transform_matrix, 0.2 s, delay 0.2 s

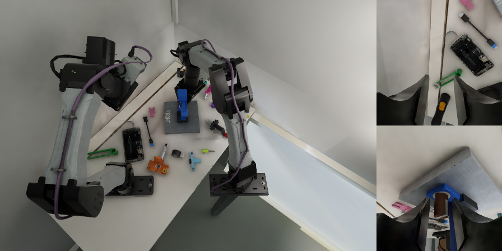R 340 -7 44, -8 8 -99, -65 -76 -1, 32. L 216 204 244, 50 -5 -86, -56 -78 -28, 36. Camera -192 -8 837, 47 -2 -88, -2 -100 1
right matrix: 0.760 -0.645 -0.078 0.340 -0.640 -0.764 0.083 -0.007 -0.113 -0.013 -0.994 0.044; gripper: 0.032
left matrix: 0.656 -0.562 0.504 0.216 -0.628 -0.777 -0.049 0.204 0.419 -0.284 -0.862 0.244; gripper: 0.036

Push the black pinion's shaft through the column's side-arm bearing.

right matrix: 0.763 -0.642 -0.075 0.340 -0.637 -0.766 0.080 -0.011 -0.108 -0.013 -0.994 0.072; gripper: 0.033
left matrix: 0.657 -0.562 0.503 0.216 -0.627 -0.777 -0.049 0.204 0.418 -0.283 -0.863 0.244; gripper: 0.035
